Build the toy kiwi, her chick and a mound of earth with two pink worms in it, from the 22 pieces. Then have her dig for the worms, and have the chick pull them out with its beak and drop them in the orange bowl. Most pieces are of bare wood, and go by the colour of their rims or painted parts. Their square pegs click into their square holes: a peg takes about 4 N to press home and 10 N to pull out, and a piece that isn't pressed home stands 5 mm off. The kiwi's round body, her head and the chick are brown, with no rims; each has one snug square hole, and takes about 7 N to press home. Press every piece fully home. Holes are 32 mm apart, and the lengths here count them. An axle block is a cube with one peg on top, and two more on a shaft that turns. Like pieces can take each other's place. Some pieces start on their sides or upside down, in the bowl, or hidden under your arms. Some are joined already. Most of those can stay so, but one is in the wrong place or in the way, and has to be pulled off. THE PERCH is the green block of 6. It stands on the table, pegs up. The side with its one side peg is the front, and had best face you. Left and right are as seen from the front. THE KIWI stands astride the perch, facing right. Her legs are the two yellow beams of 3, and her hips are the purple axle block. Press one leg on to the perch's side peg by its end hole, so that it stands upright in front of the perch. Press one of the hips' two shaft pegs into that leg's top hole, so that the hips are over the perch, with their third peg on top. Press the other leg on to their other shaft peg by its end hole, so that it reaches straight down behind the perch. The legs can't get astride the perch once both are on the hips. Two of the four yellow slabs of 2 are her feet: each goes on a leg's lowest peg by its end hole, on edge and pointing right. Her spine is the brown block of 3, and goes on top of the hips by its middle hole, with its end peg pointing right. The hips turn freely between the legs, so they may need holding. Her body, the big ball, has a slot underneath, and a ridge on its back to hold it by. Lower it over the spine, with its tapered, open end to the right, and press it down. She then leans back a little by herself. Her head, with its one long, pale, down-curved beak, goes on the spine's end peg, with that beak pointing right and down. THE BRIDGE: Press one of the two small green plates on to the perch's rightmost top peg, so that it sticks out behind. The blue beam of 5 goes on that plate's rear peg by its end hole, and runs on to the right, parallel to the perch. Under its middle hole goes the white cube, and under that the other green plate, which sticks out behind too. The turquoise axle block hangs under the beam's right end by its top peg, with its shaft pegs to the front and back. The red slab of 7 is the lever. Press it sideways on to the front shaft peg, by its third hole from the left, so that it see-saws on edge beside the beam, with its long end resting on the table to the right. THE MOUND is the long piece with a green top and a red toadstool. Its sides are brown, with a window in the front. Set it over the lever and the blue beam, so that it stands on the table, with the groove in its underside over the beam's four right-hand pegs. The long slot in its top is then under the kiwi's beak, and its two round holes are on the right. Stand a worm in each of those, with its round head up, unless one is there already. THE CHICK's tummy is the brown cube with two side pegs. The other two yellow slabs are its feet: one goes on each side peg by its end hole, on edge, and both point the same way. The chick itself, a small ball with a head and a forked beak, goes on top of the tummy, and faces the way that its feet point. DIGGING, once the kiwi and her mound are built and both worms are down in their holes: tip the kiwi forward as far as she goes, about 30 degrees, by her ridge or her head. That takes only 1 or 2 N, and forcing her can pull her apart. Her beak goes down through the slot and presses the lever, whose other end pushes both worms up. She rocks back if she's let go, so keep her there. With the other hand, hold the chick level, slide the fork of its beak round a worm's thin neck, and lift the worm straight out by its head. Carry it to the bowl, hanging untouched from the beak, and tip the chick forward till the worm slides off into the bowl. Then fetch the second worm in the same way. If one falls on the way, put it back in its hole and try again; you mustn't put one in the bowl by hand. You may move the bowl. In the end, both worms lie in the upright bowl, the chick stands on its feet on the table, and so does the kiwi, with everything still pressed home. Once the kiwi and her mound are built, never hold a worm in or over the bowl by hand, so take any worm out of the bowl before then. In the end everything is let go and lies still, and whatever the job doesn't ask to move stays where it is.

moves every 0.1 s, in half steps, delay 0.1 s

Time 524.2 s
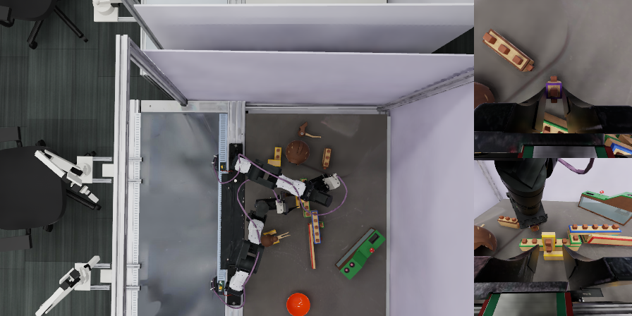C588 R560982211600500509509500400051 L594997234562571533548499412031

L494536502
L492534502504498504490
L492530502504498504490
L492528502504498504490
